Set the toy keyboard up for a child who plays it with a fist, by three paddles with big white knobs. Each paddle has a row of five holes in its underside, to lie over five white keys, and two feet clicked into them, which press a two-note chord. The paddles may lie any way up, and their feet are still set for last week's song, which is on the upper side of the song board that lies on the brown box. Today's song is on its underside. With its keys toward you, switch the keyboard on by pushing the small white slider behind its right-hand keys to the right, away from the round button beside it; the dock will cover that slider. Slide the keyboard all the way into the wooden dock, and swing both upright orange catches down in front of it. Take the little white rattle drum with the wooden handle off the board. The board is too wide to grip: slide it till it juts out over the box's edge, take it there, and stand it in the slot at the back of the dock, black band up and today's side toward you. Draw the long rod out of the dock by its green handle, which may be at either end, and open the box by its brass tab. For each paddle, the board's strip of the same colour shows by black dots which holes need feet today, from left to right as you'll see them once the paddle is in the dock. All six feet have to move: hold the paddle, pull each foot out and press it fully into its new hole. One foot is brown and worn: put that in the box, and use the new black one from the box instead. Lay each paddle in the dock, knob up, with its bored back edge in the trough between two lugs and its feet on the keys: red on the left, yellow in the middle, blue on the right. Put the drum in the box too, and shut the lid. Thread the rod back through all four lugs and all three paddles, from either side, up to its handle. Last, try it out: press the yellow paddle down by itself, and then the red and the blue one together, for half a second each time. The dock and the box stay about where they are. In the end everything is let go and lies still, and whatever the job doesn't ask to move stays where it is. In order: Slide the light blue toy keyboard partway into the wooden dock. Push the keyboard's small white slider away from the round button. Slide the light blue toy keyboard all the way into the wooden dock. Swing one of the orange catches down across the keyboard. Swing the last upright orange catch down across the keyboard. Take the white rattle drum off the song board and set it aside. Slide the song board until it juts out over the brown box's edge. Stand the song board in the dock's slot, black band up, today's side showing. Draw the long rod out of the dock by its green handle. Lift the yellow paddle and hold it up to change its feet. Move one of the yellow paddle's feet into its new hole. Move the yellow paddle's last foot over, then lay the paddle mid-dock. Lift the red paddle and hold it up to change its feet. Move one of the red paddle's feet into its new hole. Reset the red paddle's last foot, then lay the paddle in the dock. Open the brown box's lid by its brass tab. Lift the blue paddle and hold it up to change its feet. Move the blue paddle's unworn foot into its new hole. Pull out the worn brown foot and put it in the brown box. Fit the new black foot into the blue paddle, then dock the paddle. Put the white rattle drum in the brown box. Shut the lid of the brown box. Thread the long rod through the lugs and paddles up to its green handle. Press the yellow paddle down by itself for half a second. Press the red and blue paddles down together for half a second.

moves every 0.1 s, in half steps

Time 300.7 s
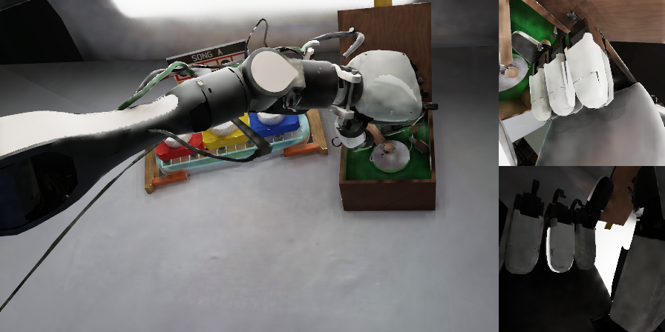C551 R547634377427568494489480403025 L506668385509596475593500536011

R495498505496510513522 L500500500502500500523
R491498508492520524522 L500500500502500500523
R491498510489524528517 L496474503500500500515
R490502510489526528511 L490448504500500500510
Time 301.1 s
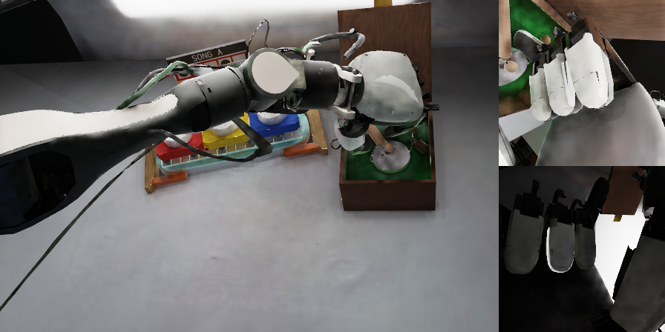C551 R546633379416555503479473406039 L506666384509596473593501536021

R490502510490524526508 L478428512504502487507
R491502510490520522506 L465422518508500474506
R493502507493514517505 L456446516505496479505
R493502507492514515505 L437458521510494488505
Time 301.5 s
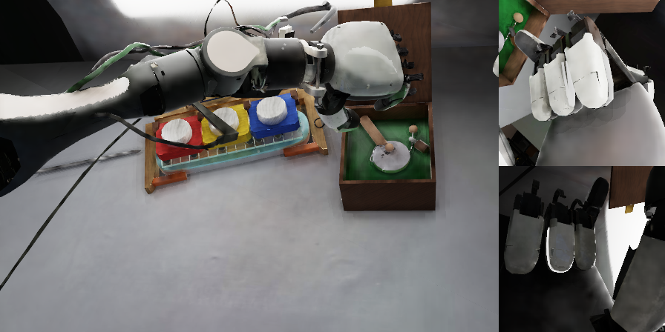C551 R544633381410542512471464411041 L503654385521595478593488534023

R491500506491518520505 L431456522519496493505
R493502505493516517505 L436458515517498493505
R493502505492516515505 L428474516518494497505
R493502507491516518505 L418486520518490501500
